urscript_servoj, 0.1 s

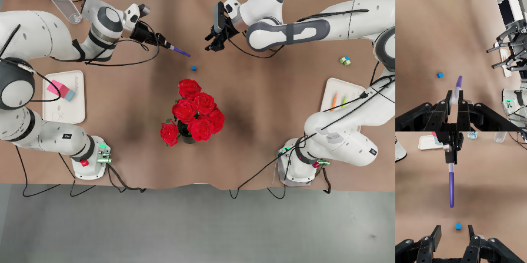R joints -35 43 77 -123 -19 156 -45, 469 -55 233, -1 64 -77, 100 2 0, 50. L joints -6 3 -25 -132 -72 138 46, 455 134 240, 2 -75 -66, -37 -62 70, 15. Camera -158 -11 1122, 23 0 -97, 1 -100 0
servoj([-0.6173, 0.7551, 1.3487, -2.1390, -0.3393, 2.7215, -0.7908]) # right
rq_move(113) # right
servoj([-0.1078, 0.0437, -0.4295, -2.3046, -1.2577, 2.4145, 0.8094]) # left
rq_move(212) # left

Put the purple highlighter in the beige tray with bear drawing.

rq_move(112) # right
servoj([-0.1503, 0.1351, -0.4621, -2.2245, -1.2793, 2.5103, 0.7816]) # left
rq_move(255) # left
